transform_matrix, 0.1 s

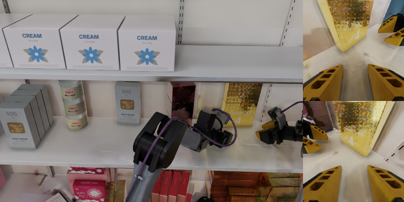R 491 -298 33, 64 68 -37, 74 -68 3, 52. L 477 -135 25, 67 -63 -38, -68 -73 1, 50. Camera -348 123 662, 86 3 -51, 4 -100 0
right matrix: 0.227 0.735 0.639 0.491 0.292 -0.677 0.676 -0.298 0.929 0.033 -0.368 0.033; gripper: 0.052
left matrix: 0.288 -0.680 0.674 0.477 -0.251 -0.733 -0.632 -0.135 0.924 0.013 -0.381 0.025; gripper: 0.050

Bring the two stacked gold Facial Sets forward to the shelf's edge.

right matrix: 0.217 0.763 0.608 0.491 0.267 -0.646 0.715 -0.290 0.939 0.007 -0.344 0.034; gripper: 0.051
left matrix: 0.247 -0.697 0.673 0.484 -0.234 -0.717 -0.657 -0.140 0.940 0.005 -0.340 0.034
